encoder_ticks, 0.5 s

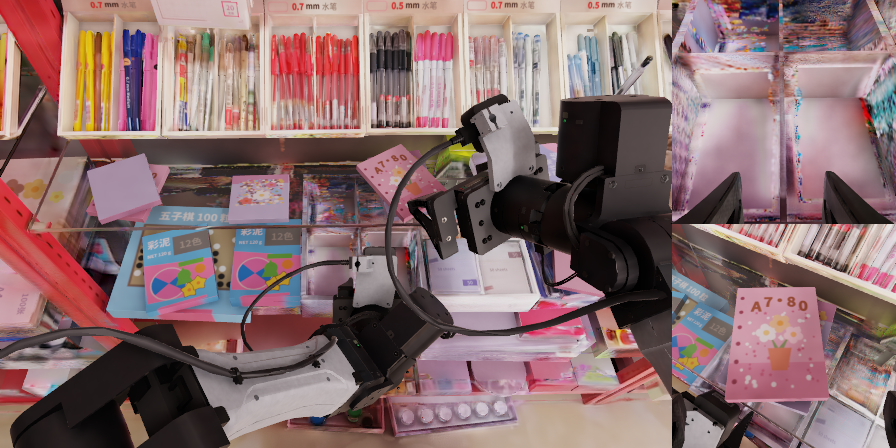R joints 7 68 76 -46 -19 -14, 327 -131 321, 70 42 -58, 52 -85 0, 98. L joints -57 103 54 1 -47 -38, 325 -47 94, 86 1 -52, 1 -100 -1, 40. Camera 5 8 712, 57 -2 -82, -2 -100 1
2133,2816,2910,1524,1829,1884,98,1396,3219,2659,2056,1516,1611,40

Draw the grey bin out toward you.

2133,2815,2910,1524,1828,1883,98,1456,3279,2706,2103,1585,1666,40
